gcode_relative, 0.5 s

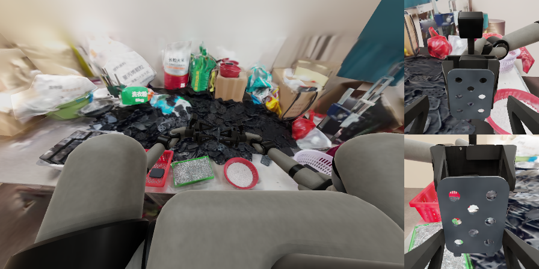R 489 -41 217, 1 100 0, 100 -1 -1, 54. L 491 13 254, 0 -100 0, -100 0 0, 76. Base. Camera 64 58 678, 70 0 -72, 0 -100 0

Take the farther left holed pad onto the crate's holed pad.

T1 G91 G1 X0.0 Y-0.3 Z0.9 A0.2 B0.0 C0.1 S43.4
T2 G91 G1 X-4.6 Y-19.0 Z-5.0 A0.1 B-0.1 C-0.5 S76.4
